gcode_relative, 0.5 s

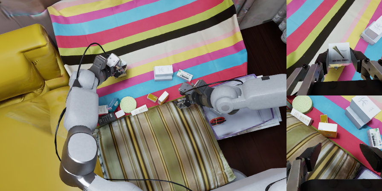R 469 8 119, 40 29 -87, 61 -80 1, 77. L 683 204 136, 37 -53 -77, -82 -57 0, 39. Camera 196 259 1363, 25 -8 -97, -32 -95 0

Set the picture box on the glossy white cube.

T1 G91 G1 X9.4 Y39.9 Z-12.9 A1.1 B-0.5 C-4.4 S78.3
T2 G91 G1 X-0.3 Y-0.3 Z0.1 A0.0 B-0.1 C0.0 S24.6
